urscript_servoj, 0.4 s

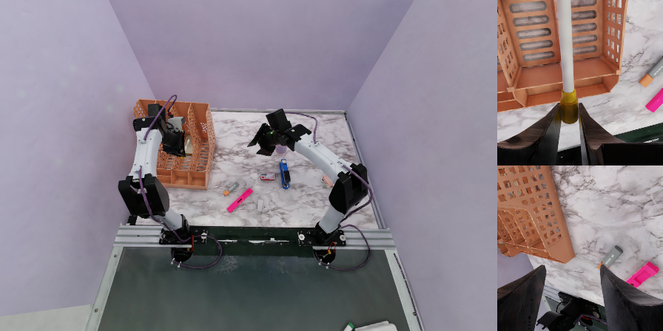R joints 35 98 89 -41 -8 63, 341 -2 202, 44 48 -76, -27 -74 -62, 51. L joints 8 89 88 -69 16 12, 312 315 186, 34 -22 -91, -13 -97 18, 15. Camera -180 34 939, 50 -1 -86, 1 -100 2
servoj([0.6062, 1.7138, 1.5604, -0.7079, -0.1470, 1.0924]) # right
rq_move(104) # right
servoj([0.1454, 1.5611, 1.5281, -1.2082, 0.2751, 0.2163]) # left
rq_move(210) # left

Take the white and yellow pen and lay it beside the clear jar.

servoj([0.6067, 1.7243, 1.5731, -0.6967, -0.1561, 1.0975]) # right
rq_move(103) # right
servoj([-0.0200, 1.5705, 1.5151, -1.1805, 0.3946, 0.0563]) # left
rq_move(255) # left
